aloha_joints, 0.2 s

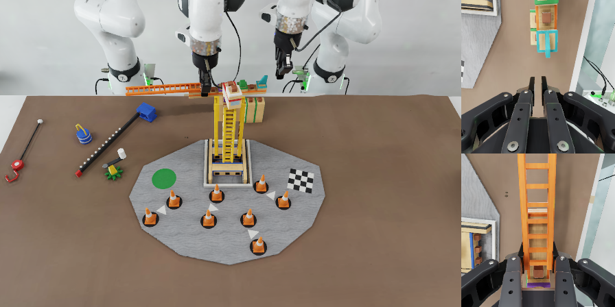R joints -26 -51 65 -138 44 102 99, 262 -85 153, -4 -6 -100, -99 -11 5, 32. L joints -46 -37 -3 -149 -2 113 41, 249 154 207, 0 -1 -100, -100 -7 0, 11. Camera 1055 -45 890, -59 4 -81, 3 100 3
[-0.805, -0.650, -0.048, -2.605, -0.033, 1.980, 0.713, 0.13, -0.449, -0.887, 1.139, -2.407, 0.766, 1.780, 1.727, 0.37]

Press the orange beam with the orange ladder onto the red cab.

[-0.807, -0.640, -0.050, -2.599, -0.033, 1.980, 0.706, 0.12, -0.447, -0.909, 1.172, -2.456, 0.821, 1.849, 1.746, 0.00]
